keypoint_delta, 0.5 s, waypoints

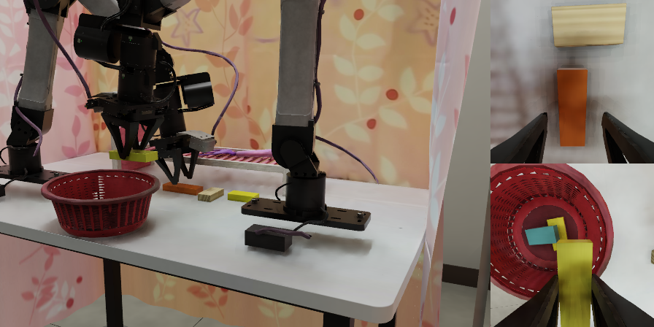R -195 140 786, -14 98 11, 54 -1 84, 28. L -138 233 987, 18 98 -9, -45 0 -89, 50. Camera 269, 0 20 98, 100 -1 0

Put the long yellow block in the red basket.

R471555493507498516472499472 L500500500502500504498500496
